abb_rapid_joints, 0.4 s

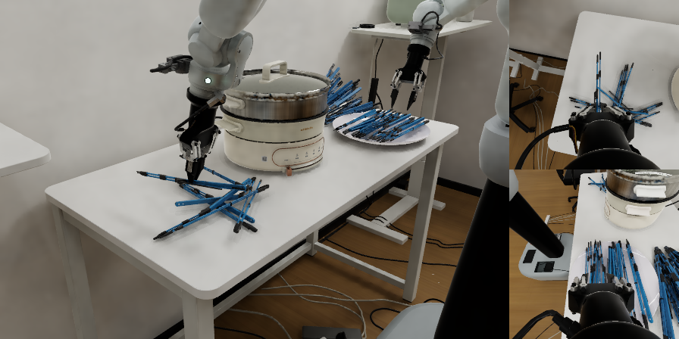R joints 39 27 -111 72 47 16 -58, 433 -366 103, -4 51 -86, 100 -2 -6, 50. L joints -45 -36 113 -87 -143 27 -31, 514 406 95, 21 4 -98, 21 -98 0, 12. Camera -132 948 483, 61 -69 -40, -75 -66 0
T_ROB_R: MoveAbsJ [39.1,27.2,-110.9,71.7,47.2,15.8,-58.1], vmax, fine, tool0;
T_ROB_R: g_MoveTo 49.6;
T_ROB_L: MoveAbsJ [-44.8,-35.6,112.9,-87.4,-143.2,26.6,-30.9], vmax, fine, tool0;
T_ROB_L: g_MoveTo 11.7;

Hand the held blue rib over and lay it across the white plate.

T_ROB_R: MoveAbsJ [47.8,24.2,-111.0,85.4,43.3,4.0,-55.1], vmax, fine, tool0;
T_ROB_R: g_MoveTo 49.5;
T_ROB_L: MoveAbsJ [-54.6,-29.4,115.0,-100.6,-129.5,33.2,-28.3], vmax, fine, tool0;
T_ROB_L: g_MoveTo 0.0;
